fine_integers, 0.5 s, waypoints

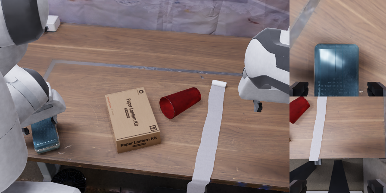R 326 -247 296, -1 0 -100, -2 -100 0, 78. L 380 400 70, 8 -16 -98, 45 -88 17, 78. Camera -180 4 833, 69 8 -72, 12 -99 0
32631,-24718,29643,31396,-339,-115,7797,38037,40023,6984,28889,6901,562,7796

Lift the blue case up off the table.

32631,-24718,29643,31396,-339,-115,7797,38045,40099,5713,28891,6910,581,7800
